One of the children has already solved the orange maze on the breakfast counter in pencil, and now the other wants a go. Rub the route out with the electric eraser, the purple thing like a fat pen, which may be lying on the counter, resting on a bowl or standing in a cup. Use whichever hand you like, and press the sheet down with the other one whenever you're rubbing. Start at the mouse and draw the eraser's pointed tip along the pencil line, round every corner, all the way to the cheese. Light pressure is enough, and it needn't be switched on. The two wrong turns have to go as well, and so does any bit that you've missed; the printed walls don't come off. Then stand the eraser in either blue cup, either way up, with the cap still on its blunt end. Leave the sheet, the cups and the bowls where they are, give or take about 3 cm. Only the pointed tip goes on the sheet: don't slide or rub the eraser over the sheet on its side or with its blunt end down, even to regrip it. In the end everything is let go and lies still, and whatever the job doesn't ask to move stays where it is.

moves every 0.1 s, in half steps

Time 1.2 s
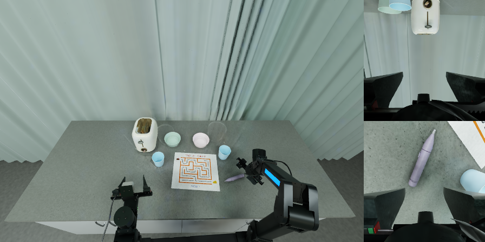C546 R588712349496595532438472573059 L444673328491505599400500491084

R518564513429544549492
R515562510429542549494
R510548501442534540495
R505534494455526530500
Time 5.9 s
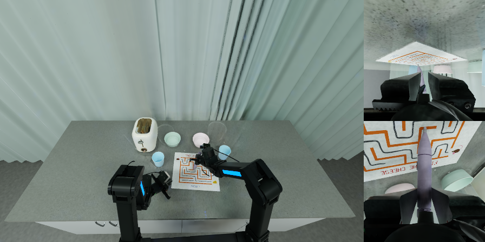C546 R522713376469568566406470487020 L485726343570548553438502579013

R378446562575444477490 L525570480504520495500
R385448560571448479490 L515548489505510497500
R391454554568450482490 L509536492504506498500
R429484536547466488490 L507526495503504497500
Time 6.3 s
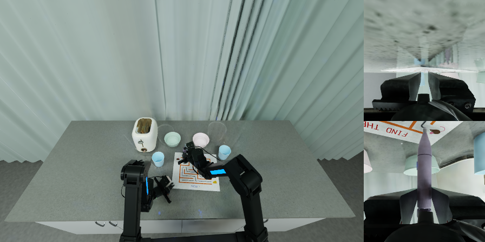C546 R501710384453546575414494450020 L487736342573547551442501582013

R463506521528482495490 L505526491
R487502515516494500490 L505516491
R492486512511498502490 L503510490
R494476513510498503490 L500510487
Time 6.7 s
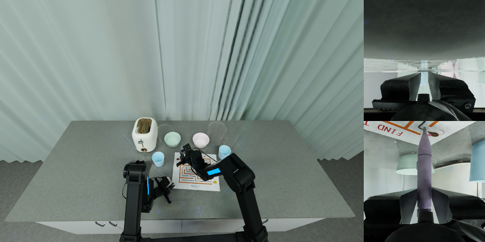C546 R499713385450543575416499445020 L487737342574544551444499583013

R495478512507498504490 L499510489494500500500
R497480510507498504490 L500510487
R497482510507500504490 L500510487494502500500
R498484509506500502490 L499510489494502500500
